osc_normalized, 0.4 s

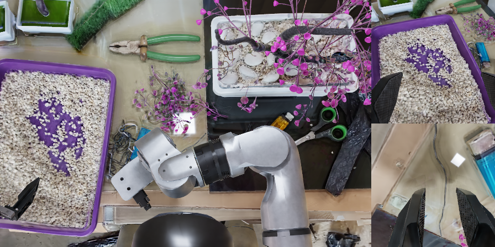R 189 48 27, -2 -1 -100, 79 62 -2, 30. L 161 279 169, 74 -33 -58, -36 -93 6, 82. Camera 94 4 892, 20 1 -98, 3 -100 0

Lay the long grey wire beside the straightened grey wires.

[0.002, 0.001, 0.002, 0.006, 0.004, -0.006, 0.30, 0.000, 0.000, 0.000, 0.000, 0.000, 0.000, -1.00]
